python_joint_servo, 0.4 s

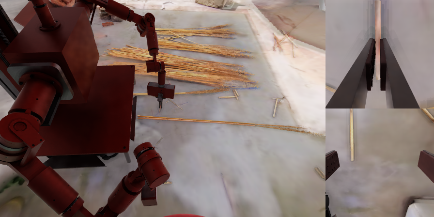R joints 141 -57 -103 -102 51 141 26, 322 -414 218, 3 -2 -100, 1 -100 2, 94. L joints -151 -85 -150 -72 -70 49 23, 375 157 19, -4 -9 -100, -97 24 1, 5. Camera 352 -623 951, 3 63 -78, 100 -5 0
right.servo_j([2.461, -1.000, -1.790, -1.787, 0.892, 2.455, 0.452])
right.gripper.move(0.094)
left.servo_j([-2.631, -1.482, -2.619, -1.263, -1.217, 0.847, 0.397])
left.gripper.move(0.005)

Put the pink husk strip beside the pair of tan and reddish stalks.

left.servo_j([-2.707, -1.629, -2.610, -1.310, -1.156, 0.892, 0.314])
left.gripper.move(0.001)
